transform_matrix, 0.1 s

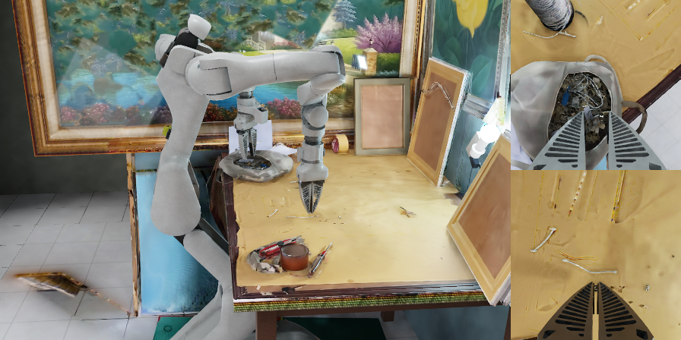R 215 14 42, 0 0 -100, 99 16 0, 5. L 51 443 102, 4 3 -100, -72 -69 -5, 38. Base. Camera -171 -1703 823, 11 93 -34, 99 -12 0
right matrix: -0.161 0.987 -0.004 0.215 0.987 0.161 0.002 0.014 0.003 -0.004 -1.000 0.042; gripper: 0.005
left matrix: 0.692 -0.721 0.036 0.051 -0.722 -0.691 0.033 0.443 0.001 -0.048 -0.999 0.102; gripper: 0.038
base: 0.000 0.000 0.000

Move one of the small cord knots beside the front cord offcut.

right matrix: -0.221 0.975 0.003 0.192 0.975 0.221 0.002 0.024 0.001 0.003 -1.000 0.044
left matrix: 0.692 -0.721 0.036 0.051 -0.722 -0.692 0.032 0.443 0.001 -0.048 -0.999 0.102; gripper: 0.039
